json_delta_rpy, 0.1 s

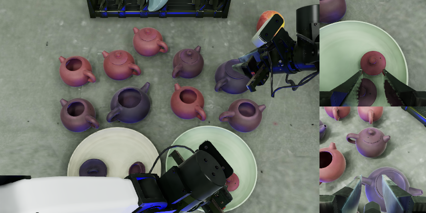R 471 -183 116, 42 60 -68, 81 -58 -1, 25. L 217 -123 61, 40 -57 -72, -82 -57 -1, 26. Camera -15 -3 724, 52 0 -85, 1 -100 1

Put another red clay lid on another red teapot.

{"right": {"position": {"x": -0.2, "y": -1.4, "z": 0.1}}, "left": {"position": {"x": -1.5, "y": -1.2, "z": -1.0}}}
